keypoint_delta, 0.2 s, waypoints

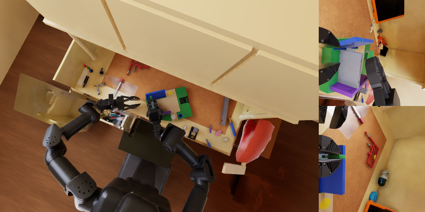R -45 989 150, -21 50 84, 97 -1 24, 9. L -135 1047 148, 98 19 10, 13 -16 -98, 29. Camera 1126, 0 99 12, 100 0 0

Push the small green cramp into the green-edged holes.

R500501500509500501492500497 L503500508502498497499506505
